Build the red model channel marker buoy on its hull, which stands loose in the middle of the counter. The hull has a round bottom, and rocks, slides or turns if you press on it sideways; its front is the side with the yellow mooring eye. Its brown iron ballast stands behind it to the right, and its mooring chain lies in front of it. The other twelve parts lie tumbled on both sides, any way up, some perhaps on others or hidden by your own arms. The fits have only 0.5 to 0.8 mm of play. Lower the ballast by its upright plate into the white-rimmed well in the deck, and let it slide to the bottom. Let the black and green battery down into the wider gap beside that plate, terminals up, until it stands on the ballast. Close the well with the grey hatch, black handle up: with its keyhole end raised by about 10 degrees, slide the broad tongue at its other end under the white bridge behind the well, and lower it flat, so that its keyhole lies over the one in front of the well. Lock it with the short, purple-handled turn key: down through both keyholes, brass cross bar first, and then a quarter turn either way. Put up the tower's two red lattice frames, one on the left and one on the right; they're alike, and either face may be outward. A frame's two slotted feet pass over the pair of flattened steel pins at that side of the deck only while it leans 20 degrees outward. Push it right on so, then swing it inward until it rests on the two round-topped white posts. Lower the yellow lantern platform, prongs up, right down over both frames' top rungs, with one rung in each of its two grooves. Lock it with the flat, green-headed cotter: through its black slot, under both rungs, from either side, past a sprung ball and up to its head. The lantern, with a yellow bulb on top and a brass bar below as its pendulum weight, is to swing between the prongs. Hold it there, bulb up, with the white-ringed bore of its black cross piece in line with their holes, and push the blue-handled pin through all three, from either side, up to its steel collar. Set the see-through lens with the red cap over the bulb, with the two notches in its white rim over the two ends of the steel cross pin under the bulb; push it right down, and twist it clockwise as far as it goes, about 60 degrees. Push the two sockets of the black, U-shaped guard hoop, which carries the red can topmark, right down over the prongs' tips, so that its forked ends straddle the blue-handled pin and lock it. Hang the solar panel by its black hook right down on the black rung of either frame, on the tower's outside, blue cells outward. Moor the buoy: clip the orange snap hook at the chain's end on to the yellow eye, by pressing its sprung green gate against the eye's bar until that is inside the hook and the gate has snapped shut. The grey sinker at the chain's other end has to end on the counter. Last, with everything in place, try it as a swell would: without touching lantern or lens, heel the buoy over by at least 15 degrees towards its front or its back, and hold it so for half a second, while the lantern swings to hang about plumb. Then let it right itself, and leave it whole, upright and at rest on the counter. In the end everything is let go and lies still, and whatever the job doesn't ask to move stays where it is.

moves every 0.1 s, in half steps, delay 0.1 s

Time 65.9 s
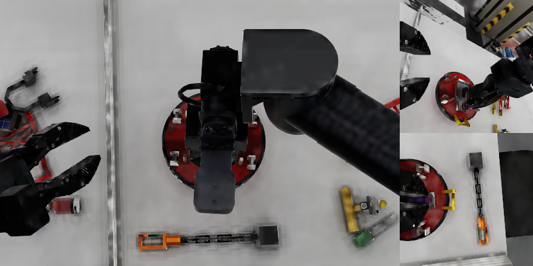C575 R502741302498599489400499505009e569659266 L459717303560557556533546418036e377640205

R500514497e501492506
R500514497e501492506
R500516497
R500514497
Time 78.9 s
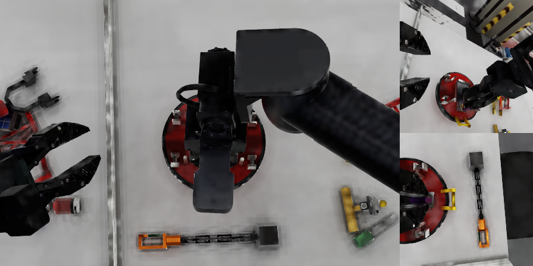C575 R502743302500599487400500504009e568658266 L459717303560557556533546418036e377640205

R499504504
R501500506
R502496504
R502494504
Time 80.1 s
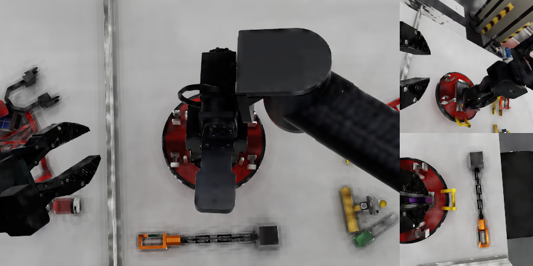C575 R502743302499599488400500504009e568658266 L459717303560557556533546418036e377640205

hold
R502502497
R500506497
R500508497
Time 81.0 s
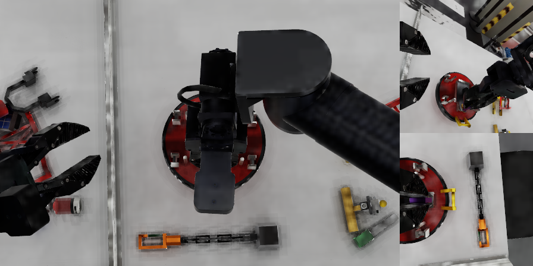C575 R502743302500599488400500505009e568658266 L459717303560557556533546418036e377640205

R496500499
R494504501
R494506501
R496502502
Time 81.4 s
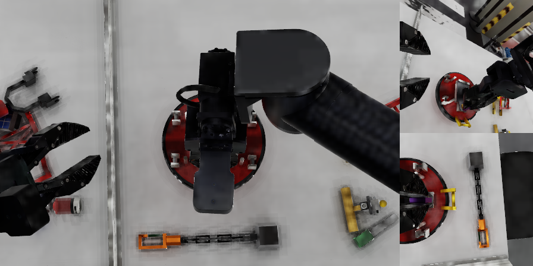C575 R502743302500599488400500504009e568658266 L459717303560557556533546418036e377640205

R496498502
R495494504
R496494505
R496494505
R496498505
R498502506
R498504506
R499504504
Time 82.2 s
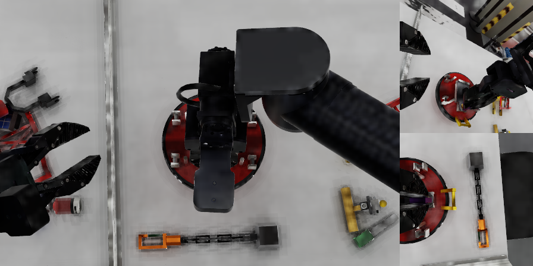C575 R502743302500599487400500504009e568658267 L459717303560557556533546418036e377640205

R501500506
R501496506
R502494504
R502496504
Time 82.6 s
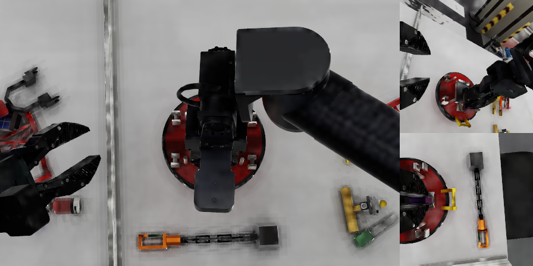C575 R502743302500599487400500504009e568658267 L459717303560557556533546418036e377640205

R502500504
R503504502
R502508501
R502508501
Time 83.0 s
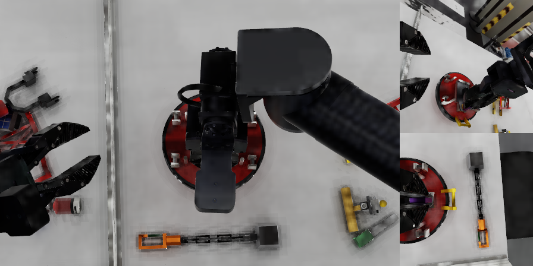C575 R502743302499599488400500504009e568658266 L459717303560557556533546418036e377640205

R502504501
R503502500
R501498498
hold
R501500498
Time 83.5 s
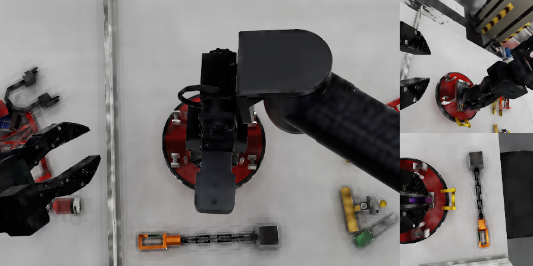C575 R502743302499599488400500504009e568658266 L459717303560557556533546418036e377640205

R498504499
R498508499
R496508499
R496502499
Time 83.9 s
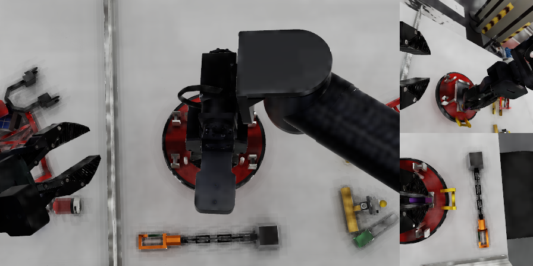C575 R502743302500599488400500504009e568658266 L459717303560557556533546418036e377640205

R496498499
R494496501
R494496501
R494500501
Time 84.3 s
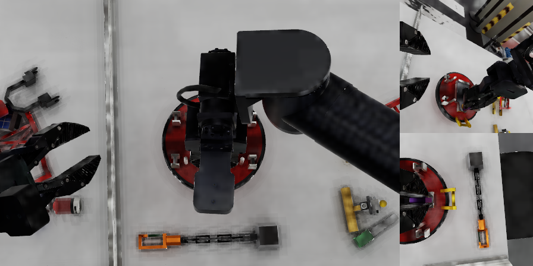C575 R502743302500599488400500504009e568658266 L459717303560557556533546418036e377640205

R493502502
R493502502
R495500504
R494496505
R494492505
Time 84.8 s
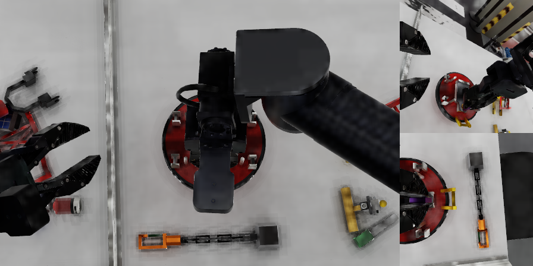C575 R502743302500599487400501504009e568658266 L459717303560557556533546418036e377640205

R495492506
R495492506
R495496506
R497500508
R498504506
R498502506
R498498506
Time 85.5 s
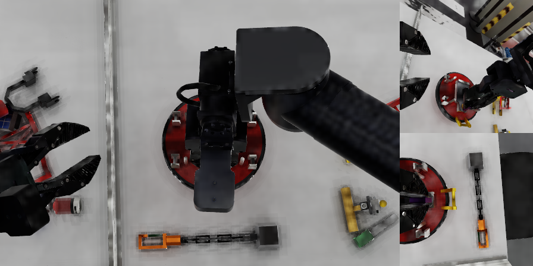C575 R502743302500599487400500504009e568658267 L459717303560557556533546418036e377640205

R500494507
R501492506
R499498504
R499502504
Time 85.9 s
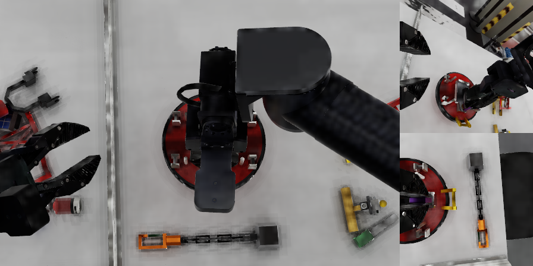C575 R502743302500599487400500504009e568658267 L459717303560557556533546418036e377640205

R500506503
R500506503
R500504503
R500502500
R500500500
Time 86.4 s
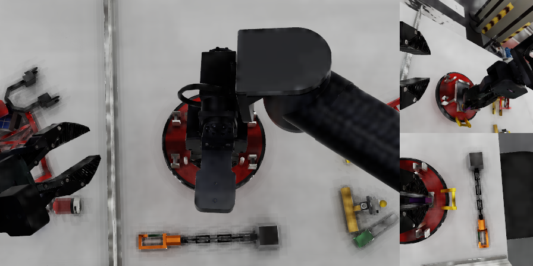C575 R502743302500599487400500504009e568658266 L459717303560557556533546418036e377640205

R500498500
R498498499
R497502500
R497504500
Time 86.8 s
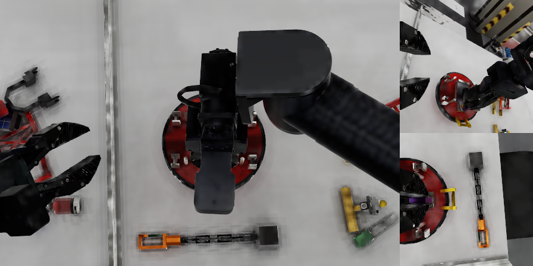C575 R502743302500599488400500504009e568658266 L459717303560557556533546418036e377640205

R496504499
R496502499
R494498501
R494494501
R493494502
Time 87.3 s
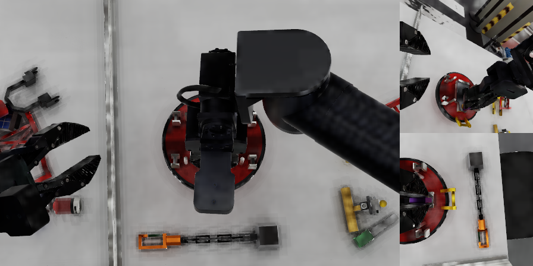C575 R502743302500599488400500504009e568658266 L459717303560557556533546418036e377640205

R493498502
R493502502
R492502504
R492500504
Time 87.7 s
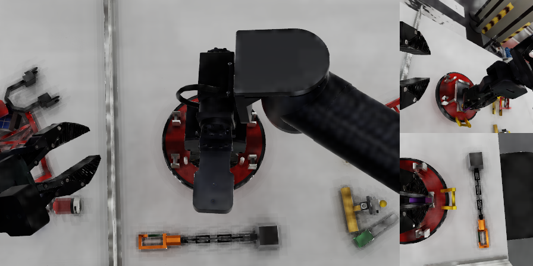C575 R502743302500599487400501504009e568658266 L459717303560557556533546418036e377640205

R494496505
R494492505
R494492505
R495492506
R495496506
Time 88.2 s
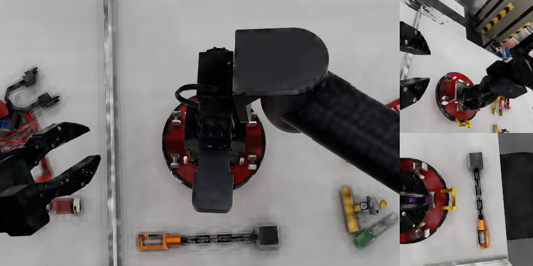C575 R502743302500599487400501504009e567658267 L459717303560557556533546418036e377640205

R497500508
R497504508
R497502508
R500498507
R500494507
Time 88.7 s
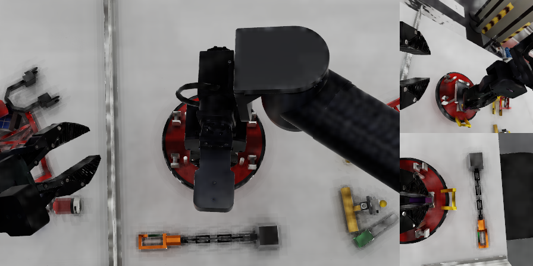C575 R502743302500599487400501503009e567658267 L459717303560557556533546418036e377640205

R500492507
R501496506
R501500506
R502504504
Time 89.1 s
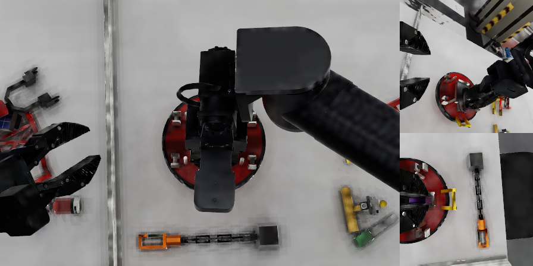C575 R502743302500599487400500504009e568658267 L459717303560557556533546418036e377640205

R500506503
R500506503
R502504501
R502502501
R500498500
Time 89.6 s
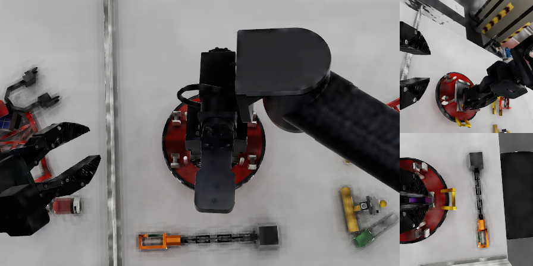C575 R502743302499599488400500504009e568658266 L459717303560557556533546418036e377640205

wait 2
R497502500
R497506500
R497506500
R496502499
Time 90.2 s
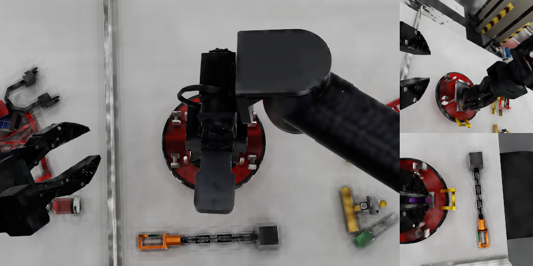C575 R502743302500599488400500504009e568658266 L459717303560557556533546418036e377640205

R494498501
R494496501
R493496502
R500500500
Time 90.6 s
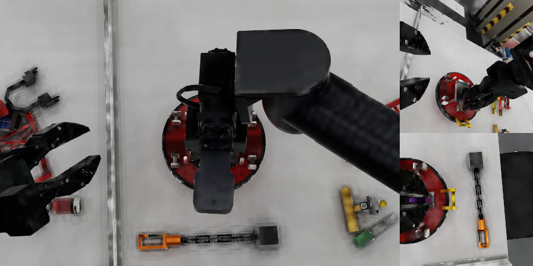C575 R502743302500599488400500504009e568658266 L459717303560557556533546418036e377640205

hold
hold
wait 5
R500500500500480500492
R500502500500460500492
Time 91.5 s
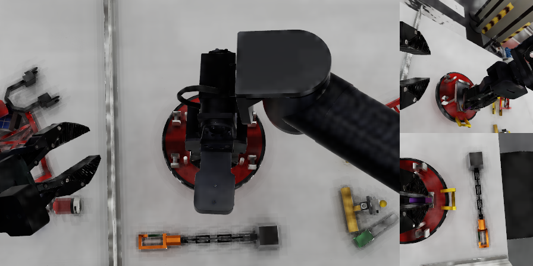C575 R502743302500599488400499499009e566657267 L459717303560557556533546418036e377640205

R500504500501452498492
R501504498501450498492
R500502500501452498492
R500502503500452497492
